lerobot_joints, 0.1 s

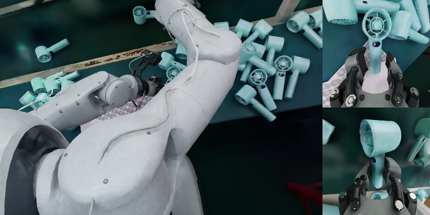R joints -29 -53 12 -51 -54 4 41, 588 -411 38, 54 -29 -79, 43 -71 55, 27. L joints 54 -104 -16 -65 44 28 -45, 275 -255 54, 19 -51 -84, -61 -73 31, 40. Camera 12 -343 800, 24 14 -96, -15 -97 -18
{"right_j1.pos": -28.8, "right_j2.pos": -52.8, "right_j3.pos": 11.5, "right_j4.pos": -51.1, "right_j5.pos": -53.9, "right_j6.pos": 4.2, "right_j7.pos": 40.8, "right_grip.pos": 22, "left_j1.pos": 54.0, "left_j2.pos": -103.9, "left_j3.pos": -15.6, "left_j4.pos": -65.4, "left_j5.pos": 43.9, "left_j6.pos": 27.8, "left_j7.pos": -44.9, "left_grip.pos": 33}

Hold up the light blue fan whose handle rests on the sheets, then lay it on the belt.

{"right_j1.pos": -28.8, "right_j2.pos": -53.0, "right_j3.pos": 11.5, "right_j4.pos": -50.7, "right_j5.pos": -54.0, "right_j6.pos": 4.1, "right_j7.pos": 40.6, "right_grip.pos": 8, "left_j1.pos": 53.1, "left_j2.pos": -104.4, "left_j3.pos": -14.4, "left_j4.pos": -63.7, "left_j5.pos": 42.7, "left_j6.pos": 27.6, "left_j7.pos": -43.6, "left_grip.pos": 34}
